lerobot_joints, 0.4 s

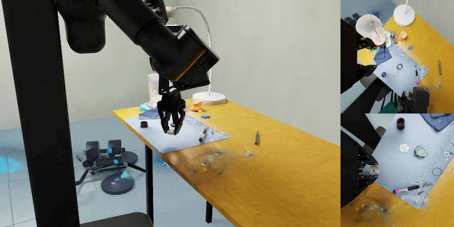R joints -38 -38 75 -106 -119 65 -71, 259 -107 56, 1 -1 -100, 65 -76 1, 31. L joints -70 61 -83 -125 142 64 70, 300 173 229, 13 -7 -99, -65 -76 -3, 49. Camera -104 -1106 490, 32 89 -33, 94 -34 0
{"right_j1.pos": -38.1, "right_j2.pos": -38.4, "right_j3.pos": 74.6, "right_j4.pos": -105.8, "right_j5.pos": -119.1, "right_j6.pos": 64.9, "right_j7.pos": -70.7, "right_grip.pos": 29, "left_j1.pos": -69.9, "left_j2.pos": 60.7, "left_j3.pos": -83.3, "left_j4.pos": -125.4, "left_j5.pos": 142.4, "left_j6.pos": 63.7, "left_j7.pos": 69.6, "left_grip.pos": 46}

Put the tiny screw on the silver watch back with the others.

{"right_j1.pos": -36.1, "right_j2.pos": -31.5, "right_j3.pos": 76.4, "right_j4.pos": -100.6, "right_j5.pos": -112.7, "right_j6.pos": 65.3, "right_j7.pos": -67.7, "right_grip.pos": 19, "left_j1.pos": -70.4, "left_j2.pos": 61.8, "left_j3.pos": -82.7, "left_j4.pos": -125.7, "left_j5.pos": 142.6, "left_j6.pos": 64.0, "left_j7.pos": 69.2, "left_grip.pos": 47}
